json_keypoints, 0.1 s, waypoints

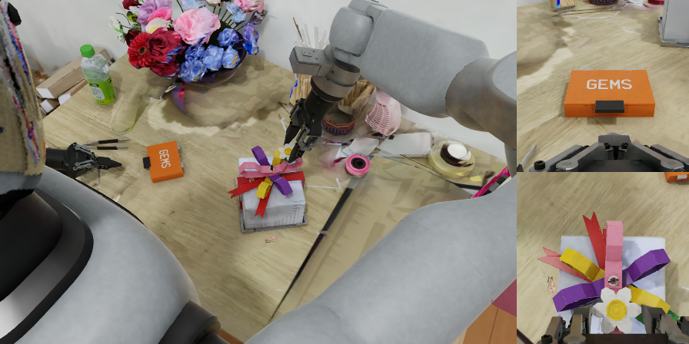R 473 -2 196, -22 26 -94, 77 64 0, 45. L 324 400 41, 65 -60 -47, -68 -74 0, 0. Camera -14 -225 848, 50 31 -81, 52 -85 0
{"right": {"points": [499.0, -33.5, 309.2, 447.7, -22.9, 196.4, 497.9, 18.8, 196.4]}, "left": {"points": [246.1, 472.0, 97.0, 317.6, 393.0, 40.9, 331.1, 407.7, 40.9]}}

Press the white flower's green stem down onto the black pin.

{"right": {"points": [489.2, -22.6, 305.7, 441.4, -8.9, 193.1, 483.8, 26.3, 192.9]}, "left": {"points": [246.6, 472.5, 97.0, 317.4, 393.4, 40.2, 331.0, 408.1, 40.1]}}
